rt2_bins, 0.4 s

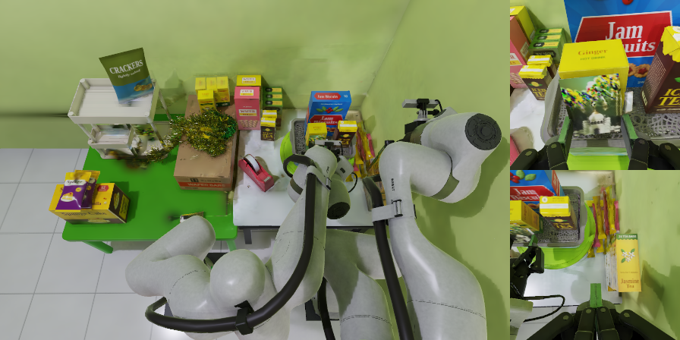R 294 -395 405, 47 0 -88, 0 -100 0, 0. L 410 -204 215, 89 2 -46, 1 -100 -2, 61. Camera -176 17 1143, 47 1 -88, 0 -100 -1

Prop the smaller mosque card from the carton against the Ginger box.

0 128 128 128 128 128 128 255 129 128 116 128 128 128 126
